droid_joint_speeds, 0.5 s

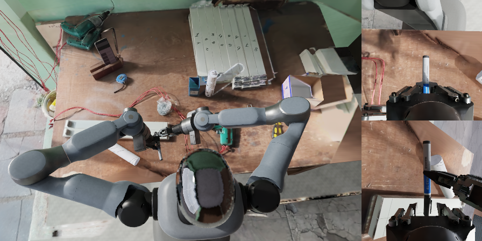R joints -149 -56 101 116 -24 10 -19, 333 161 112, 2 78 -63, -21 62 76, 39. L joints 111 24 -76 -130 -6 -27 61, 269 156 105, -10 -27 -96, -13 96 -25, 13. Camera -28 53 1201, 37 -1 -93, -6 -100 -1

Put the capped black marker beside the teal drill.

[0.05, 0.11, 0.01, 0.06, 0.03, 0.06, -0.01, 0.62, 0.00, 0.00, 0.00, 0.00, 0.00, 0.00, 0.00, 1.00]
